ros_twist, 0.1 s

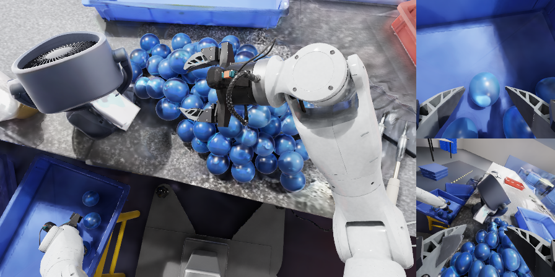R 434 91 287, 7 85 -52, 95 10 29, 78. L 59 555 -344, 7 41 -91, 96 -28 -5, 78. Camera 198 8 771, 28 6 -96, 17 -99 -1

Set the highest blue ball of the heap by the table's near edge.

right_twist: {linear: {x: 0.000, y: 0.000, z: 0.000}, angular: {x: 0.00, y: 0.00, z: 0.00}}
right_gripper: {position: 0.079}
left_twist: {linear: {x: 0.003, y: -0.032, z: 0.126}, angular: {x: 0.00, y: 0.00, z: 0.00}}
left_gripper: {position: 0.079}
